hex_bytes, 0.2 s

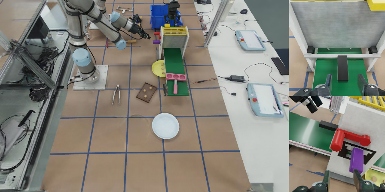R 28 822 1033, 81 59 5, 22 -23 -95, 42. L 229 822 1149, 0 70 -71, -100 0 1, 46. Camera 998, 0 87 50, 100 1 0

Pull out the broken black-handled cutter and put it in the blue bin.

8068847CC7BF86194186B800800800800800800799
